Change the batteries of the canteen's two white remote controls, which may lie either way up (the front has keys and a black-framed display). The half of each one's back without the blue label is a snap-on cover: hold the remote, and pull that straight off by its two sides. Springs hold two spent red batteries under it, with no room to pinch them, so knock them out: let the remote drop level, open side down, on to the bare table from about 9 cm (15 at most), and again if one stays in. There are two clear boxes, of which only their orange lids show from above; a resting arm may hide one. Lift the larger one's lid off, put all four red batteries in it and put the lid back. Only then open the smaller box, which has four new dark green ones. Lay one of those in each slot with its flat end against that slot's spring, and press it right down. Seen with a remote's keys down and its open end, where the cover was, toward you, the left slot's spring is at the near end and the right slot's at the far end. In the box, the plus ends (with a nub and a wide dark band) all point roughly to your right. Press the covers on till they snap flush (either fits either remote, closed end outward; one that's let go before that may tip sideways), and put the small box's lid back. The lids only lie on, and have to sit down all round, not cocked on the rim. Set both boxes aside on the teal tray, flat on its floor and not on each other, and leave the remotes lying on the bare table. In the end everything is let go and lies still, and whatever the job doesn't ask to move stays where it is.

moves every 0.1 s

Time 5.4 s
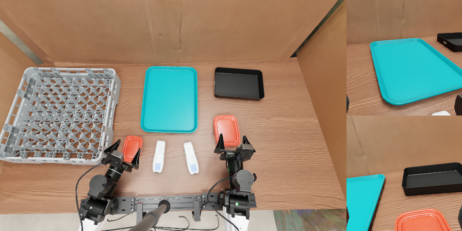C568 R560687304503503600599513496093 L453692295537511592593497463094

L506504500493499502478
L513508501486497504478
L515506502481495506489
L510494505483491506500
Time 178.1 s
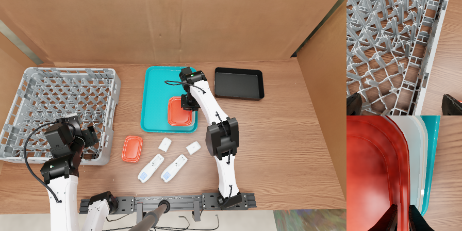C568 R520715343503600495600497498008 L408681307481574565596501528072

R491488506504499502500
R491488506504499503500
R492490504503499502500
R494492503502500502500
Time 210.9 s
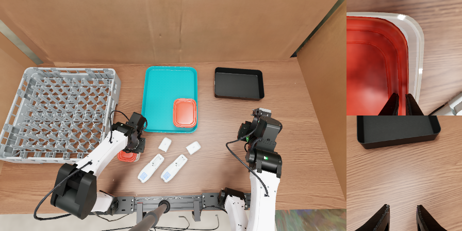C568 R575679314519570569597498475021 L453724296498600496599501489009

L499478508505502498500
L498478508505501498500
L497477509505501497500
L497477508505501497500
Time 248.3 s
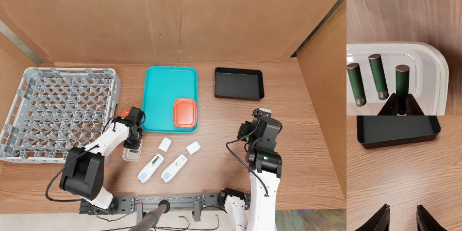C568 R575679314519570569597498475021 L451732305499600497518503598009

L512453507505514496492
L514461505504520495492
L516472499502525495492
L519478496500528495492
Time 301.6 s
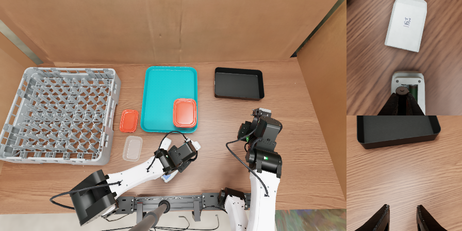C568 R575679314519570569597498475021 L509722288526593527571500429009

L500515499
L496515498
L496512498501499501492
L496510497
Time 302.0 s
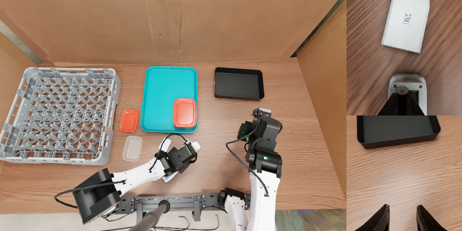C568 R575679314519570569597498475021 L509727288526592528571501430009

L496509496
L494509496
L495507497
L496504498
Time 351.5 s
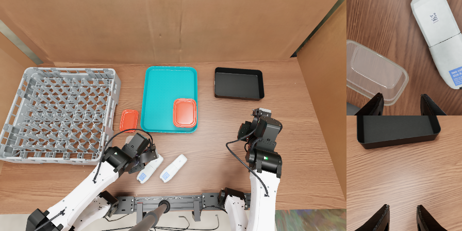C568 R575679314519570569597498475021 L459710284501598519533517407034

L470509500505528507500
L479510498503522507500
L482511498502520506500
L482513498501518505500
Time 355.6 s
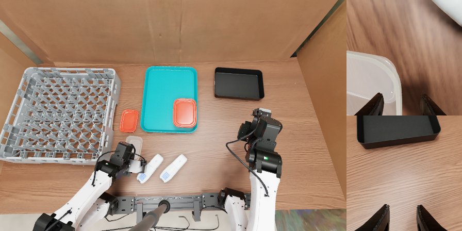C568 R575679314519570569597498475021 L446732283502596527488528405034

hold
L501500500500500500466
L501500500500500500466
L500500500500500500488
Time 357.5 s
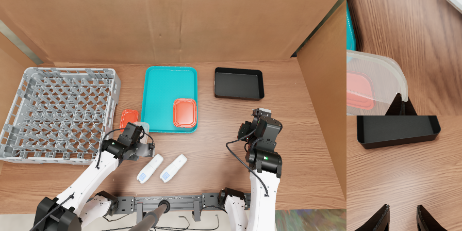C568 R575679314519570569597498475021 L456716299503596526490527404001

L516490534503496500500
L516489535504496500500
L519488539504496500500
L524489546504496500500
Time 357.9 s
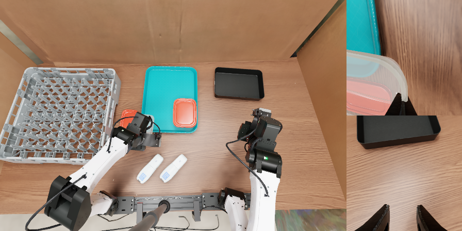C568 R575679314519570569597498475021 L461715308502597526492526404001

L517490534504497500500
L516492533503497500500
L518492537503497500500
L519493539502496500500
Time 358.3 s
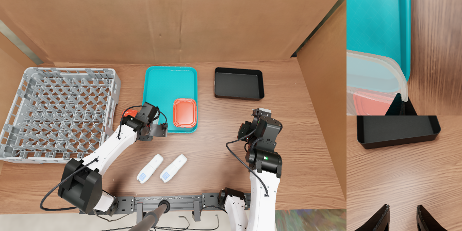C568 R575679314519570569597498475021 L468716318502596526494526404001

L517499534502497501500
L515504531502497501500
L511512524502497501500
L506516518503498500500
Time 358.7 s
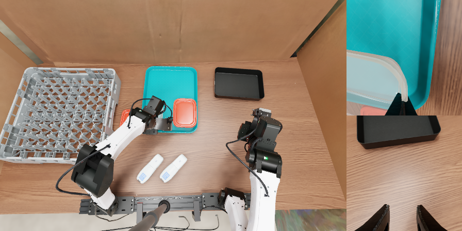C568 R575679314519570569597498475021 L473721326500597525496525403001

L503509513504498500500
L500509508
L497514503
L497518501
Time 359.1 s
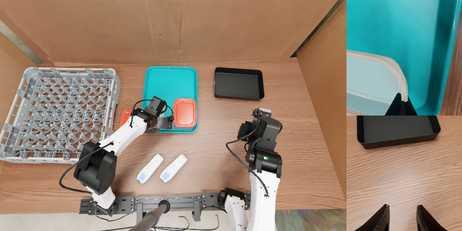C568 R575679314519570569597498475021 L474724329502596528497528404001

L496515500
L497512502
L497510503
L497511502
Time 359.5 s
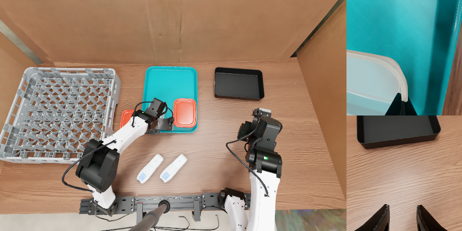C568 R575679314519570569597498475021 L474727329501596528497528404001

L496511501
L496511501
L497508502
L497506502
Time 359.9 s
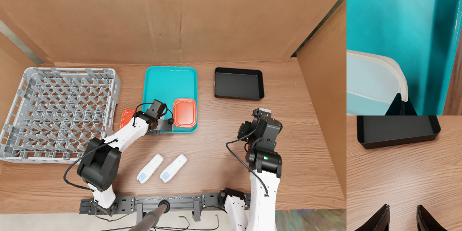C568 R575679314519570569597498475021 L474730329501596527497527404001

L497503502
L497503502
L497503502
L497503502
L497502501
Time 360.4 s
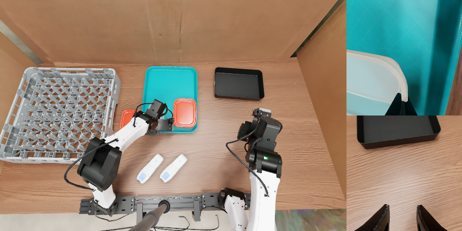C568 R575679314519570569597498475021 L474730329501596528497528404001

L497502500
L498502500
L498502500
L499501499
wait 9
L499501500499500500530
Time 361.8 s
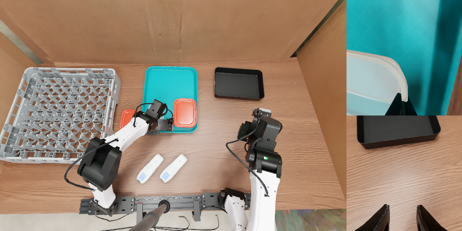C568 R575679314519570569597498475021 L474730329500596528497528404001

L499501500499500500530
L500500500500500500518
L500496501
L500496501
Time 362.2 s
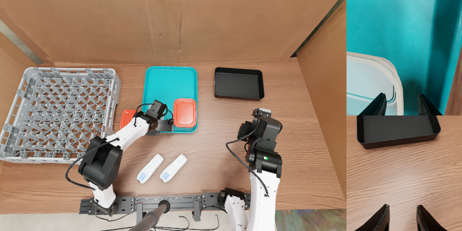C568 R575679314519570569597498475021 L473732329499596527497527404030

L501495502
L504485507503500498500
L507475513506500496500
L507464514506500496500
L508453514507500496500
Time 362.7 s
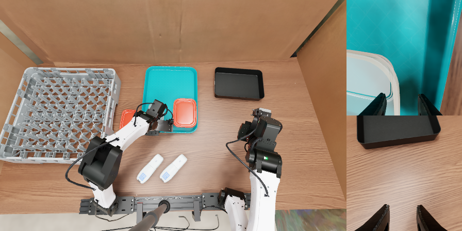C568 R575679314519570569597498475021 L473730328498597525496525403030

L496447512505500496492
L483446510502500496492
L472456507499501496500
L467465506498502495500
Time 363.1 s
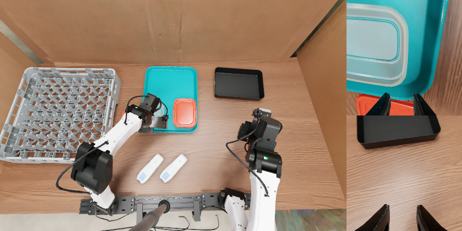C568 R575679314519570569597498475021 L464720327496598520499520402023

L475473504498504495500
L476476502498505495500
L474476502497506495500
L473477502497505495500
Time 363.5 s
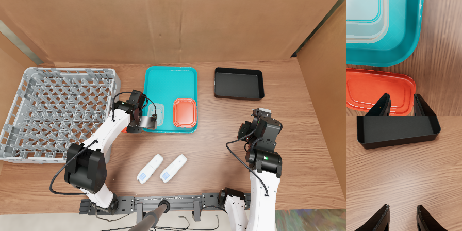C568 R575679314519570569597498475021 L452718323495600508499508400023

L472478504498506495500
L474481503498506495500
L478482504499506496500
L483487506500505496500
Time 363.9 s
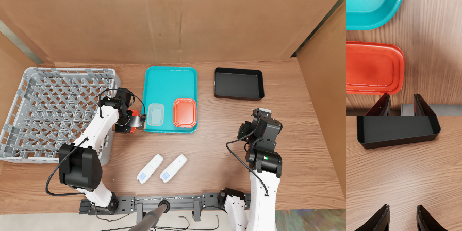C568 R575679314519570569597498475021 L442717321496600499498499400023

L487491506501505496500
L489494505501504496500
L492495505501504496500
L497498505501504497500
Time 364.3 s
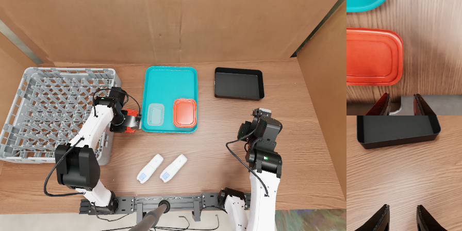C568 R575679314519570569597498475021 L437717320497600498496498400023

L500501504501503497500
L502504504501502497500
L501507503500502497500
L500509502500501497500
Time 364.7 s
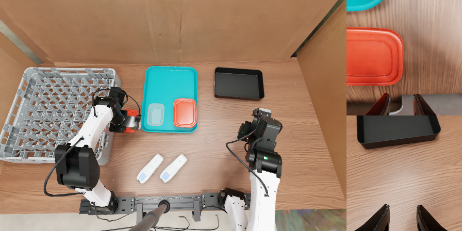C568 R575679314519570569597498475021 L437717321497600499494498400023

L500510502499501497500
L501508501499501497500
L502506502500501497500
L502504502500501497500
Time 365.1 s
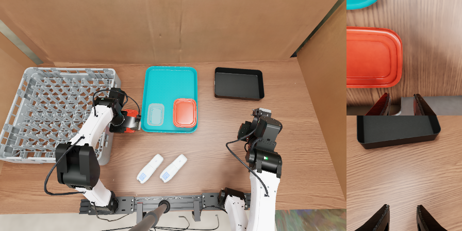C568 R575679314519570569597498475021 L436719320497600498494498400023

L502504502500501497500
L502503502500501497500
L502503502500501497500
L502503502
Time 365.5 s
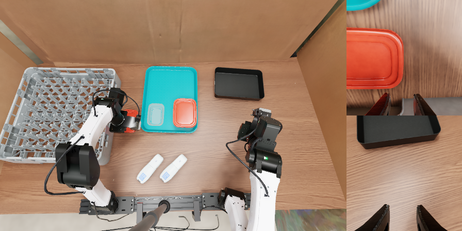C568 R575679314519570569597498475021 L437719321498600498494498400023

L502502501
hold
hold
hold
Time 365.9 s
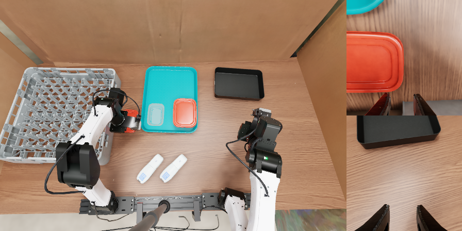C568 R575679314519570569597498475021 L437719321499600498493498400023

hold
hold
L500512501
L501522501501501500500
L500521497
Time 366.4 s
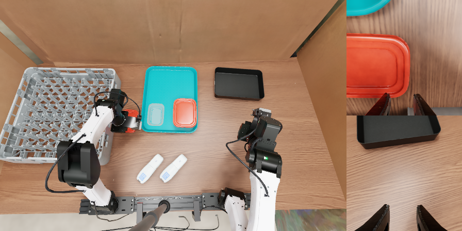C568 R575679314519570569597498475021 L437724322500600500493500400023

L500520494
L501517498
L501514498
L500513497
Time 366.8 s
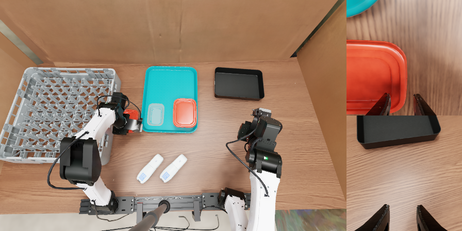C568 R575679314519570569597498475021 L437729321500600499493499400023

L501511498
L501511498
L500508497
L500507498
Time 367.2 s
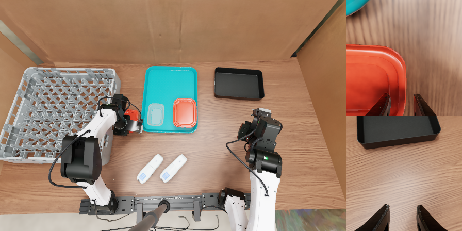C568 R575679314519570569597498475021 L437732321500600499493499400023

L501507499
L501509498
L500510497
L500507497
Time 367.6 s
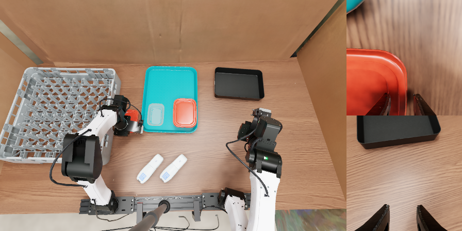C568 R575679314519570569597498475021 L437735321500600499493499400023

L500504498
L501502498
L501502498
L500502499
L501502498
L501502498
L500502498
L500501499
L500501499499500500485
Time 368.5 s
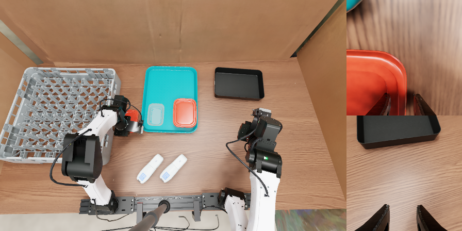C568 R575679314519570569597498475021 L437735321500600499493499400023

L500501499499500500485
L500501497498500501494
L500501498
L500502498
L499501498
L499493505502500500500
L500485512505500500500
L501475511504500500500
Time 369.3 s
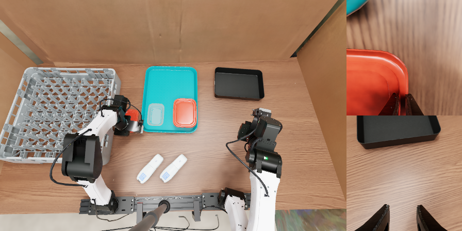C568 R575679314519570569597498475021 L437735321500600499493499400009

L501466510504500500500
L506451515506500500500
L512438521508500499500
L524438527510499499500
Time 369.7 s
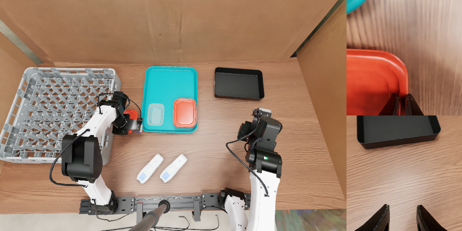C568 R575679314519570569597498475021 L438727321499600493493493401009

L536444530512499499500
L534457524510498499500
L535468521508497499500
L537478520505496499500
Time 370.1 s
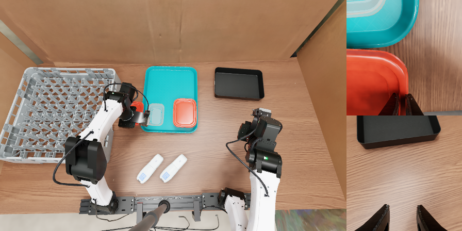C568 R575679314519570569597498475021 L448717326499600498492498400009

L542483521504496500500
L544487520503496500500
L541487520504495499500
L536486519505495499500
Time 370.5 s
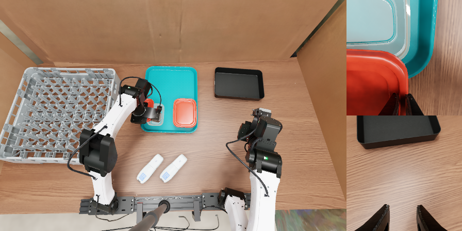C568 R575679314519570569597498475021 L461717331498600496493496400009

L529486516504496499500
L525488514504497499500
L522490512505497499500
L519491510504497499500
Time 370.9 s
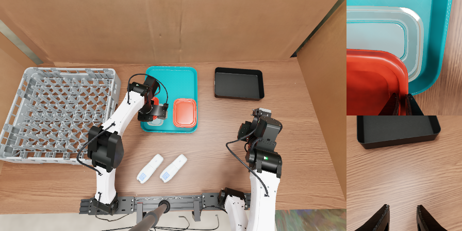C568 R575679314519570569597498475021 L467718333498600496495496400009

L517490509504498499500
L515490510504498498500
L515489509505499498500
L515489509504499498500
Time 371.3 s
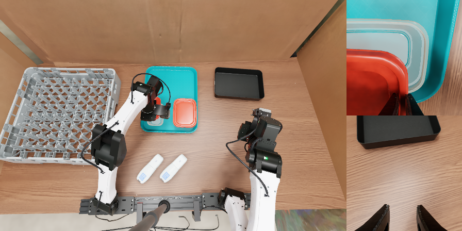C568 R575679314519570569597498475021 L470719334498600495496495400009

L517489509504499498500
L514489508504499498500
L511488506504499498500
L509486506504499498500
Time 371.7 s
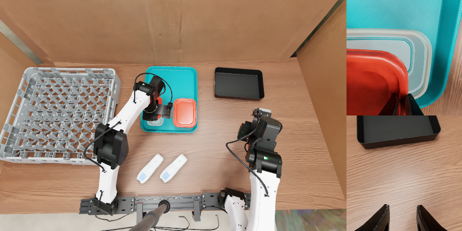C568 R575679314519570569597498475021 L471720335498600495497495400009

L509486506505500498500
L509486506505500498500
L509486506504500498500
L508487506504500498500
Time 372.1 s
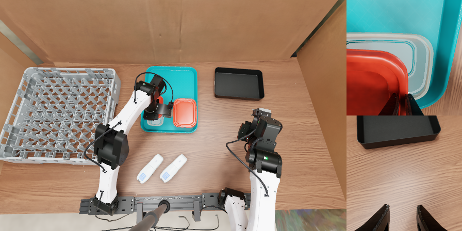C568 R575679314519570569597498475021 L472719336498600496497496400009

L504490504503500499500
L501495501
L500496501
L500496501
L500496500
L500496500
L500496500
L500496501
L500497501
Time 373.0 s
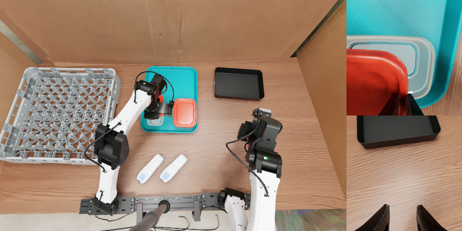C568 R575679314519570569597498475021 L473717337499600498497498400009

L500497501
L500497500
L500498500
L500498500
L500498500
L500498500
L500498500
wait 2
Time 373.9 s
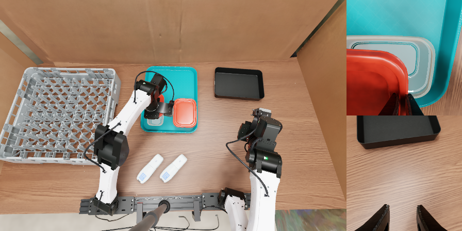C568 R575679314519570569597498475021 L474717337499600499497499400009

hold
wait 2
L500504489
L500506480499499499500
L500506478
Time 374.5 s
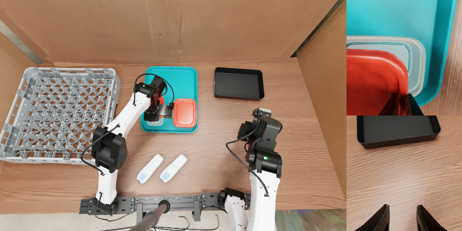C568 R575679314519570569597498475021 L474716334499600499496499400009

L500509480
L500513483497499499500
L500514485496499499500
L500515490497500499500
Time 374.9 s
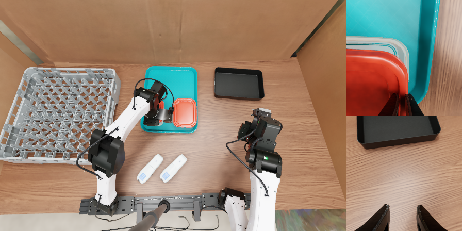C568 R575679314519570569597498475021 L474718329499600499497499400009

L501515493
L501515494
L501515494
L501515494
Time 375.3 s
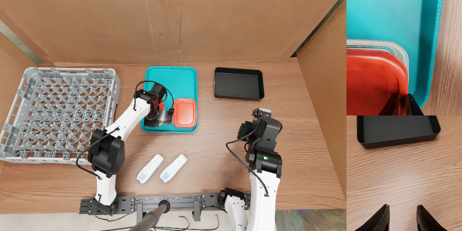C568 R575679314519570569597498475021 L474721329500600499497499400009

L501516494497500499500
L501514494497500499500
L501512495497500499500
L501511494497500499500
